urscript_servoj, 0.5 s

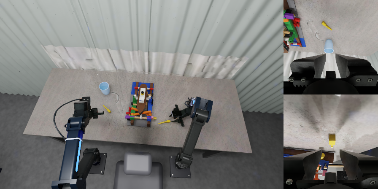R joints -16 139 78 -54 -39 -129, 319 -238 49, -16 70 -70, -97 -24 -1, 40. L joints 8 51 49 -50 0 0, 252 289 310, 57 7 -82, -12 99 1, 23. Camera -82 -27 1173, 47 2 -88, 4 -100 0
servoj([-0.2838, 2.4174, 1.3606, -0.9438, -0.6740, -2.2571]) # right
rq_move(132) # right
servoj([0.1380, 0.8967, 0.8584, -0.8663, 0.0039, 0.0001]) # left
rq_move(185) # left

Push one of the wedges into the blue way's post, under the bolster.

servoj([-0.2838, 2.4133, 1.3573, -0.9475, -0.6535, -2.2575]) # right
rq_move(134) # right
rq_move(182) # left
